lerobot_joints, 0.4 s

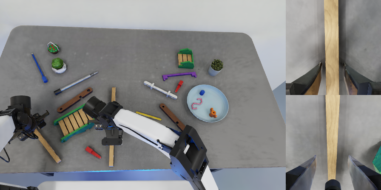R joints 57 125 103 -57 14 -127, 298 64 55, 26 2 -96, -3 100 1, 44. L joints 12 88 45 -33 -7 -31, 278 381 15, 18 17 -97, 70 -72 0, 31. Camera 3 -1 842, 48 -7 -88, -1 -100 8
{"right_j1.pos": 57.1, "right_j2.pos": 124.7, "right_j3.pos": 103.0, "right_j4.pos": -57.0, "right_j5.pos": 13.6, "right_j6.pos": -126.9, "right_grip.pos": 51, "left_j1.pos": 11.9, "left_j2.pos": 87.9, "left_j3.pos": 45.2, "left_j4.pos": -33.0, "left_j5.pos": -7.0, "left_j6.pos": -30.9, "left_grip.pos": 37}

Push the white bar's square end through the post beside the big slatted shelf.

{"right_j1.pos": 52.8, "right_j2.pos": 122.9, "right_j3.pos": 104.4, "right_j4.pos": -60.7, "right_j5.pos": 11.2, "right_j6.pos": -117.9, "right_grip.pos": 46, "left_j1.pos": 11.9, "left_j2.pos": 87.9, "left_j3.pos": 45.2, "left_j4.pos": -33.0, "left_j5.pos": -7.0, "left_j6.pos": -30.9, "left_grip.pos": 37}
